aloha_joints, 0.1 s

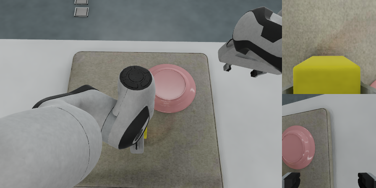R joints 43 -2 -50 -131 16 127 28, 504 -269 212, 0 26 -97, 1 -97 -26, 77. L joints 22 -8 -57 -153 -13 149 -72, 349 25 110, 1 0 -100, 100 6 1, 51. Camera 57 -7 868, 47 4 -88, 8 -100 0
[0.389, -0.138, -0.996, -2.676, -0.227, 2.596, -1.257, 0.65, 0.756, -0.041, -0.866, -2.288, 0.287, 2.212, 0.494, 0.98]

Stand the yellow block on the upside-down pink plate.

[0.371, -0.190, -0.974, -2.602, -0.259, 2.479, -1.235, 0.59, 0.756, -0.041, -0.866, -2.288, 0.287, 2.212, 0.494, 0.99]
